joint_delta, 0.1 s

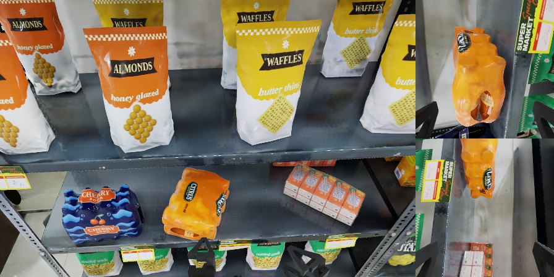R joints -4 54 57 -100 53 -28 11, 344 -186 85, 81 58 -5, 4 3 100, 100. L joints -8 -5 -33 107 -80 -19 -30, 377 38 72, 96 -10 -24, -25 -4 -97, 99. Camera -14 29 869, 73 -1 -68, -4 -100 -2

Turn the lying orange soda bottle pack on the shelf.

R499504496506496496499501 L529515498463495501497501
